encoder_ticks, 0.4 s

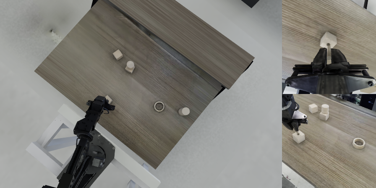R joints 25 -24 56 3 38 -4, 190 96 76, 30 16 -94, -46 89 0, 7. Camera 226 -54 1007, 8 7 -99, 64 -77 0
2334,1769,2680,2080,2477,2000,7

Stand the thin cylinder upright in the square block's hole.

2327,1786,2698,2087,2442,1995,0
